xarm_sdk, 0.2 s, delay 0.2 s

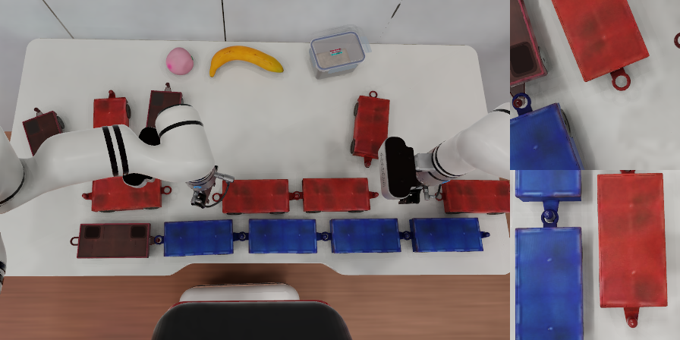R 306 -334 113, 0 -1 -100, 100 0 0, 35. L 303 64 101, 0 0 -100, 95 -32 0, 34. Camera 149 -8 858, 25 -3 -97, -2 -100 3
right.set_servo_cartesian([305.8, -334.2, 112.6, -180.0, 0.3, 89.8])
right.set_gripper_position(465)
left.set_servo_cartesian([303.5, 64.5, 101.3, -179.8, 0.1, 71.6])
left.set_gripper_position(456)

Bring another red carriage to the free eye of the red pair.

right.set_servo_cartesian([305.8, -334.0, 112.9, -179.9, 0.3, 89.9])
right.set_gripper_position(473)
left.set_servo_cartesian([309.0, 99.1, 114.0, -180.1, 0.0, 29.3])
left.set_gripper_position(461)
